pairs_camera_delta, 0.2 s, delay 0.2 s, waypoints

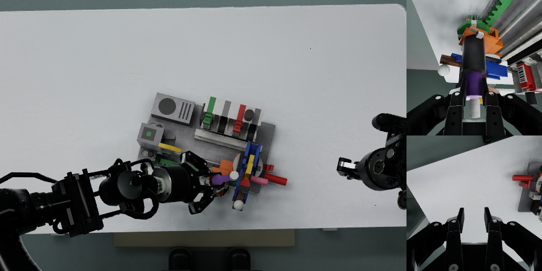R 327 85 1034, 1 17 99, -97 -25 5, 35. L 30 101 1106, 70 2 71, -18 -97 19, 24. Camera 1243, 0 -21 -98

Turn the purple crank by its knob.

R: position x=+0 y=+0 z=+0 rotation rx=+0.0 ry=+0.1 rz=+0.1 grip=+1 | L: position x=-2 y=+1 z=+3 rotation rx=+0.0 ry=-0.3 rz=+0.0 grip=+14
